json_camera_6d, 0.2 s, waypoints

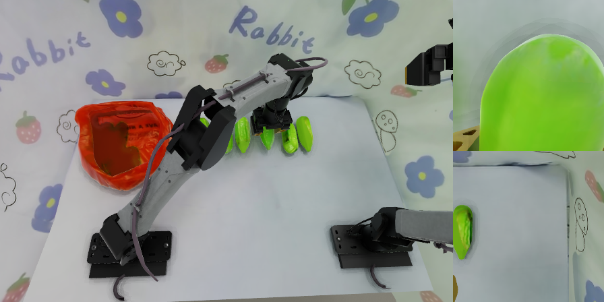R 427 -151 463, -3 -1 100, 100 -2 3, 94. L 127 -64 715, -3 45 89, 99 -13 9, 50. Camera 640, 3 -45 -89
{"right": {"position": [0.427, -0.151, 0.463], "rotation": [-0.016, -1.000, -0.009, 0.999, -0.016, 0.031], "gripper": 0.094}, "left": {"position": [0.127, -0.064, 0.715], "rotation": [-0.158, -0.885, 0.437, 0.987, -0.130, 0.094], "gripper": 0.050}}

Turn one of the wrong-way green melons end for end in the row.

{"right": {"position": [0.427, -0.151, 0.463], "rotation": [-0.016, -1.000, -0.010, 0.999, -0.016, 0.031], "gripper": 0.094}, "left": {"position": [0.127, -0.057, 0.726], "rotation": [-0.150, -0.882, 0.446, 0.988, -0.117, 0.102], "gripper": 0.045}}
